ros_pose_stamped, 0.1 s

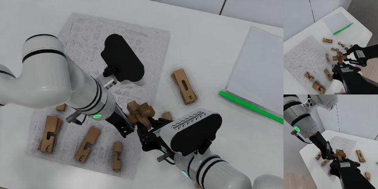R 321 16 185, 38 62 -69, 69 -69 -24, 19. L 316 60 183, 6 -27 -96, -68 -72 16, 19. Camera 157 -17 949, 28 7 -96, 26 -97 0
right_pose: {position: {x: 0.3207, y: 0.0157, z: 0.1852}, orientation: {x: -0.865, y: -0.308, z: -0.310, w: 0.247}}
right_gripper: {position: 0.0191}
left_pose: {position: {x: 0.3155, y: 0.0595, z: 0.1828}, orientation: {x: 0.924, y: -0.357, z: 0.077, w: 0.114}}
left_gripper: {position: 0.0188}

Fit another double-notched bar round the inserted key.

right_pose: {position: {x: 0.3181, y: 0.0149, z: 0.1804}, orientation: {x: -0.866, y: -0.307, z: -0.307, w: 0.247}}
right_gripper: {position: 0.0000}
left_pose: {position: {x: 0.3148, y: 0.0588, z: 0.1834}, orientation: {x: 0.924, y: -0.357, z: 0.077, w: 0.116}}
left_gripper: {position: 0.0000}
